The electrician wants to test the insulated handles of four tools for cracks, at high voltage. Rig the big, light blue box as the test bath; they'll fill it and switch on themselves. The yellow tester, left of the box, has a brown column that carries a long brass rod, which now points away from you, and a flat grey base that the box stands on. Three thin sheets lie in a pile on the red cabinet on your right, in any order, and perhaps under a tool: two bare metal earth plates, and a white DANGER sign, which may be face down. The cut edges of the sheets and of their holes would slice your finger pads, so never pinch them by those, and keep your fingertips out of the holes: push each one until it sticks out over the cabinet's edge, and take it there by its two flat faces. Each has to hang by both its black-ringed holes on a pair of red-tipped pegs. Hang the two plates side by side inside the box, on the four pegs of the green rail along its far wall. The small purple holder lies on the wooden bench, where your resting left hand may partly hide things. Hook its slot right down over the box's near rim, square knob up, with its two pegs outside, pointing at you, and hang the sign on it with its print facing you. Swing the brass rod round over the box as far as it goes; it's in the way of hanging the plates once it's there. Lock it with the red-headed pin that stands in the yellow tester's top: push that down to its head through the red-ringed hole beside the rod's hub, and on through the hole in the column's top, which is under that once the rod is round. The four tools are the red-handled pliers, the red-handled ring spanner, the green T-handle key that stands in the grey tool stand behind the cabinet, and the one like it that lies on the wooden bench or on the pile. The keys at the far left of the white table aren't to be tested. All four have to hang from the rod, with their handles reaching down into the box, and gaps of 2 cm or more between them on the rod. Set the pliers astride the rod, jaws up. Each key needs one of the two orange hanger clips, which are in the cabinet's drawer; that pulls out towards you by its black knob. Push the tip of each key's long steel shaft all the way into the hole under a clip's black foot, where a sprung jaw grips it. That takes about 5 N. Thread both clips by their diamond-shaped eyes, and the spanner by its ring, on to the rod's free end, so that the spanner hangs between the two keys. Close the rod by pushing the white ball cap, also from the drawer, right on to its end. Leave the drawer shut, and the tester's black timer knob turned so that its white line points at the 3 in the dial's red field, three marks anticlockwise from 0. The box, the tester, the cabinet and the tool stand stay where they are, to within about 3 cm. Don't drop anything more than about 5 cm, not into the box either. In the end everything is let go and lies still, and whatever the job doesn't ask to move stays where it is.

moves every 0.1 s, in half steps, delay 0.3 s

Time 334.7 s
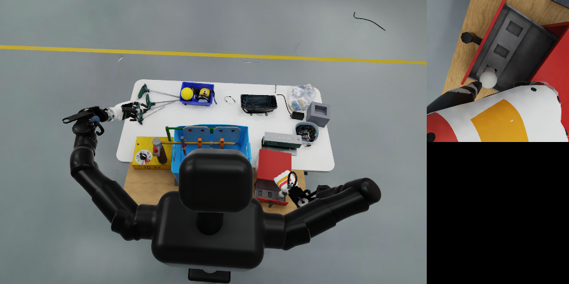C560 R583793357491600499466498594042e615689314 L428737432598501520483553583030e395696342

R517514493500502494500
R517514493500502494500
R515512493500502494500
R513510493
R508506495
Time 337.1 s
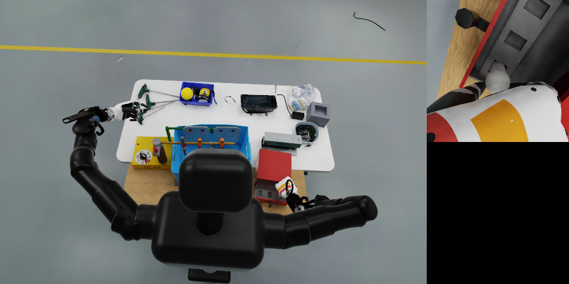C560 R589806356501600500466500594029e619704307 L428737432598501520483553583030e395696342

R496504494
R496474496
R496446496
R500428504
R504426506
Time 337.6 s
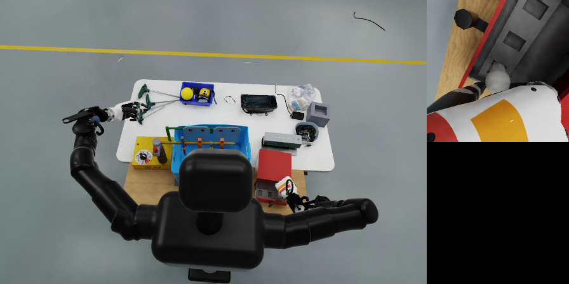C560 R589805355500600500466501594029e619703304 L428737432598501520483553583030e395696342

R504454506
R502484506
hold
hold
hold
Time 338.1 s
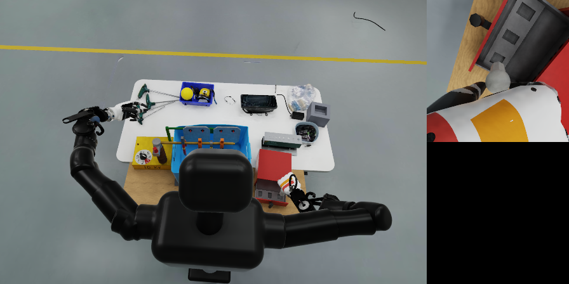C560 R589792355500600499465501594029e620693298 L428737432598501520483553583030e395696342

hold
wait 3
R479476518495506514490
R457452539488510527490
R452434559492510531490
R454434559492510531490
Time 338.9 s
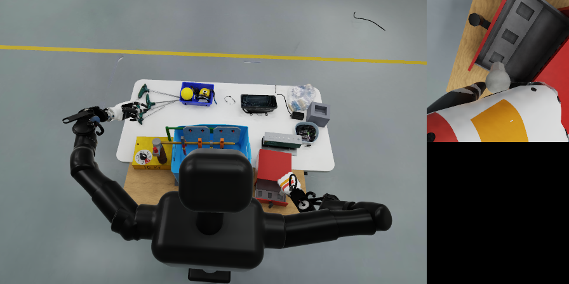C560 R588792355498600497467502594029e620693298 L428737432598501520483553583030e395696342

R458440555492510531490
R462442555494512532490
R464450552492512531490
R464454550492512531490
R468458548494512532490
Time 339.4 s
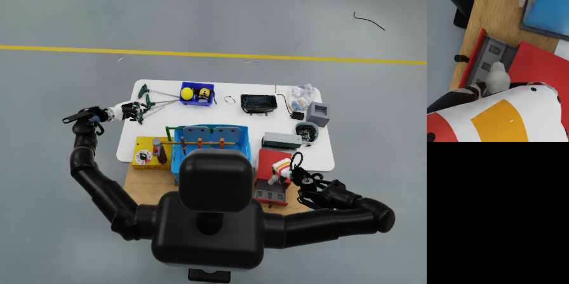C560 R575778366467594487477505597029e620689299 L428737432598501520483553583030e395696342

R469462546494512534490
R469468544492514533490
R469470542492514531490
R469472538492512531490
R469476536490512533490
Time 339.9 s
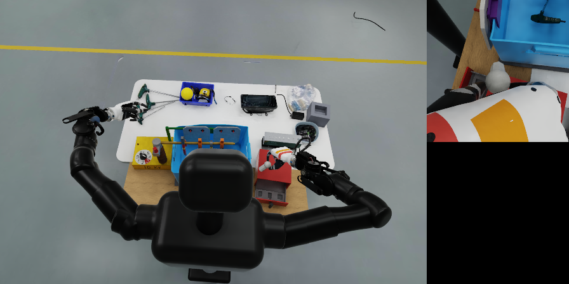C560 R566768377438577485487508599029e619690303 L428737432598501520483553583030e395696342

R472482532490514533490
R472486528490514531490
R472492526490512531490
R470494524490512533490e497534516
R472496522488514533490e495536514
